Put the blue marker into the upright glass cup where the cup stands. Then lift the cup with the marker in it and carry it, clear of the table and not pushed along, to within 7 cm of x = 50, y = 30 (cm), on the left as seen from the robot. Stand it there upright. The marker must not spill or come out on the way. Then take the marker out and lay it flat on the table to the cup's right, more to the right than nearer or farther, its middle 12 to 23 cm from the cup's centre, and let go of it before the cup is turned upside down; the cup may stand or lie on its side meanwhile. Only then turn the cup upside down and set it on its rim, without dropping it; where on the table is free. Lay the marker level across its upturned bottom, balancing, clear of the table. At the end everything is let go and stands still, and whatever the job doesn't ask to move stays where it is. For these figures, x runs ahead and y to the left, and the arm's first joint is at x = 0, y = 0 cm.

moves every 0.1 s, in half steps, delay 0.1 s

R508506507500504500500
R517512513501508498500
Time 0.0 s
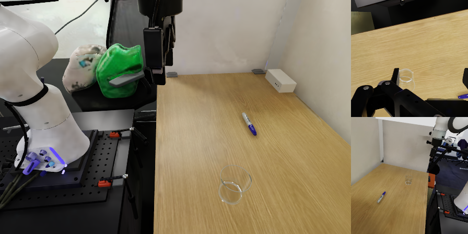C540 R494549337500600499515501599087e376464352

R533522529499514496500
R546532543500520494500
R571552569498532493500
R590568588498542491500
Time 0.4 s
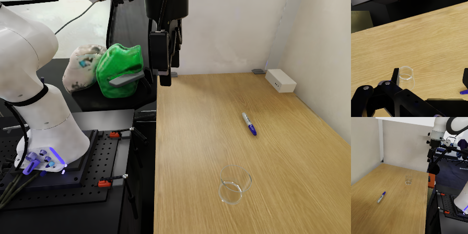C540 R499551340503600499521501598087e380462353

R607580603497550491500
R615588610497554491500
R621588612497556491500
R626586609497556491500
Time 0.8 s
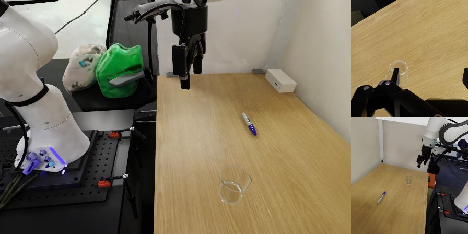C540 R513562355508600495544501590087e394459355

R631584606495556490500
R633584601492556491500
R635586599490556491500
R639586599490556493500
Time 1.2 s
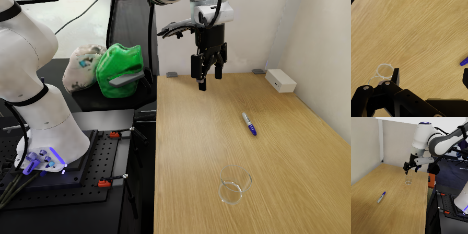C540 R529574371512599489567500575087e415459358

R641588601492558493500
R642590605492558493500
R639590607489558495500
R637590606487558496500
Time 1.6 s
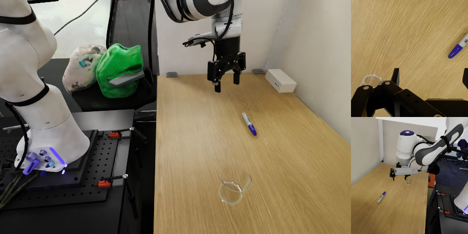C540 R546587386513597482585499553087e440466361

R638590604484558497500
R641590601482558497500
R630582587484552497500
R617574577484546497500
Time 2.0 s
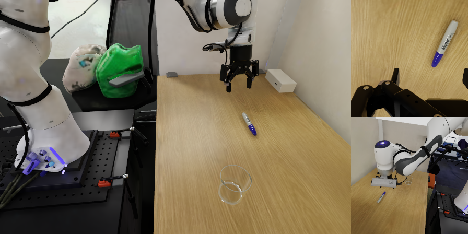C540 R563599402508596474596500528087e461482369

R589554552486532498500
R567536533490524499500
R548520521492516500500
R538510513494514500500
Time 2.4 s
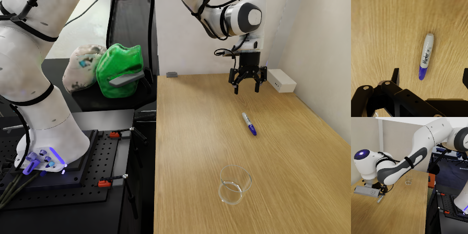C540 R574607411504595468599500513087e473499378

R524504509496510501500
R515502507496508501500
R507502504496506501500
R503502503496506501500
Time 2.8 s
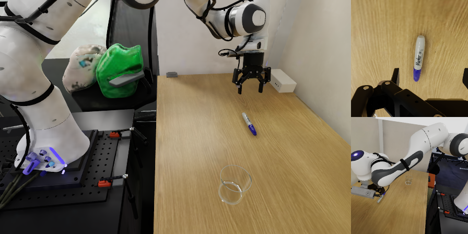C540 R578608412503594467599500510087e475505380

hold
hold
hold
hold
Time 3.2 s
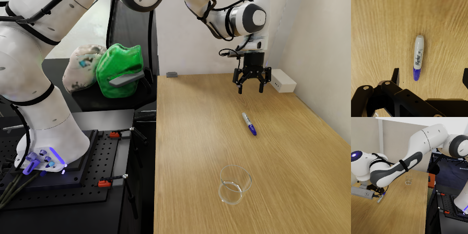C540 R578608412503594466600500509087e476507381

hold
hold
hold
hold
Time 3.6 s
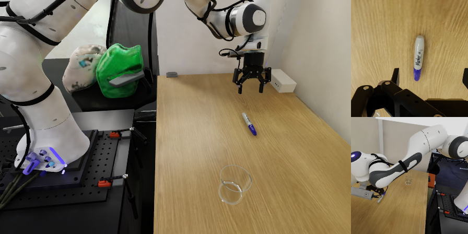C540 R578608412502594465600500508087e476508382

hold
hold
R496526493502500501484
R493552488502500501484
R491590481502500501463
